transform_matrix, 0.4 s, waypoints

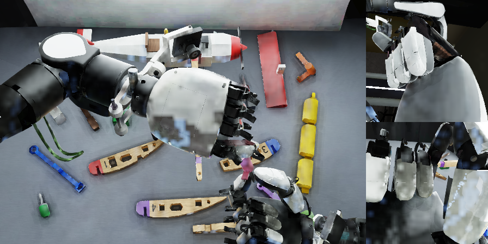R 353 -48 186, 76 38 52, 23 -91 34, 5, tips 39 86 66, 40 57 71, 25 72 4, 40 72 -9, 54 69 -26. L 383 -19 246, -35 -41 -84, -48 -69 54, 30, tips 30 -95 69, 31 -43 70, 17 -69 6, 31 -69 -8, 46 -70 -20. Camera 169 52 745, 44 0 -90, 0 -100 0
right matrix: -0.606 0.226 0.763 0.353 0.140 -0.914 0.382 -0.048 0.783 0.338 0.522 0.186; gripper: 0.005; thumb: 0.039 0.086 0.066; index: 0.040 0.057 0.071; middle: 0.025 0.072 0.004; ring: 0.040 0.072 -0.009; little: 0.054 0.069 -0.026
left matrix: 0.802 -0.481 -0.354 0.383 -0.595 -0.693 -0.407 -0.019 -0.049 0.537 -0.842 0.246; gripper: 0.030; thumb: 0.030 -0.095 0.069; index: 0.031 -0.043 0.070; middle: 0.017 -0.069 0.006; ring: 0.031 -0.069 -0.008; little: 0.046 -0.070 -0.020

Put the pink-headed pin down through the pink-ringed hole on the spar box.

right gripper: 0.000
left matrix: 0.816 -0.453 -0.360 0.368 -0.572 -0.723 -0.388 -0.034 -0.084 0.523 -0.848 0.216; gripper: 0.027; index: 0.031 -0.042 0.070
